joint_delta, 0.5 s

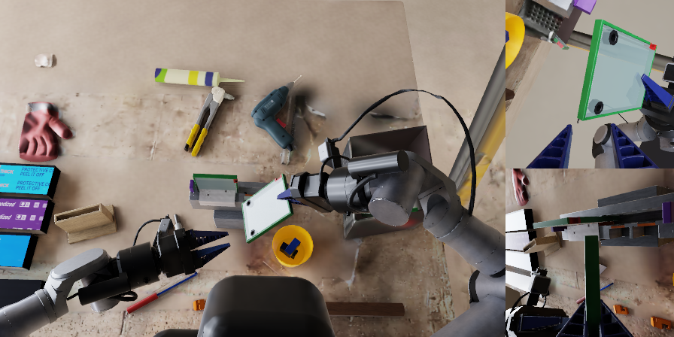R joints -63 -73 33 -117 -104 63 -24, 379 -63 311, 26 65 -71, -8 -72 -69, 10. L joints -9 80 -38 -127 6 -25 -72, 297 64 250, 38 -92 -12, 46 8 89, 35. Camera 55 -18 1173, 41 2 -91, 2 -100 -1

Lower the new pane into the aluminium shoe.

R385607577528629555249490 L242748313414178596259501
